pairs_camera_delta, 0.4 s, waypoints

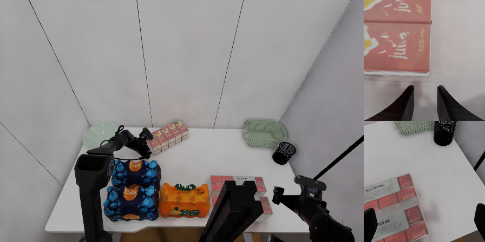R 377 255 631, 18 0 98, 95 27 -17, 99. L -180 163 989, 35 41 84, 59 60 -54, 23. Camera 891, 3 -70 -72

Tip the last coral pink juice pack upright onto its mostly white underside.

R: position x=+0 y=+0 z=+0 rotation rx=-0.1 ry=+0.0 rz=+0.0 grip=+1 | L: position x=+2 y=-77 z=-6 rotation rx=-1.2 ry=-6.6 rz=-13.1 grip=+41
